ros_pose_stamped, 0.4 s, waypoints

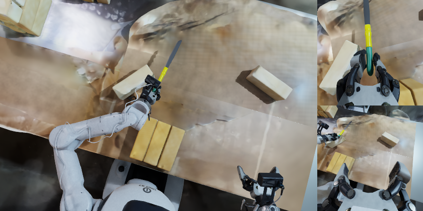R 354 -352 476, 80 21 -57, 25 -97 -1, 120. L 576 95 175, 74 -19 -64, -24 -97 0, 18. Camera 412 31 1331, 6 2 -100, 28 -96 0
right_pose: {position: {x: 0.3543, y: -0.3515, z: 0.4756}, orientation: {x: -0.879, y: -0.109, z: -0.460, w: 0.063}}
right_gripper: {position: 0.1202}
left_pose: {position: {x: 0.5760, y: 0.0949, z: 0.1749}, orientation: {x: 0.900, y: -0.110, z: 0.419, w: 0.054}}
left_gripper: {position: 0.0182}

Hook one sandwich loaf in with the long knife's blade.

left_pose: {position: {x: 0.6047, y: 0.0174, z: 0.1665}, orientation: {x: 0.906, y: -0.061, z: 0.419, w: 0.026}}
left_gripper: {position: 0.0000}
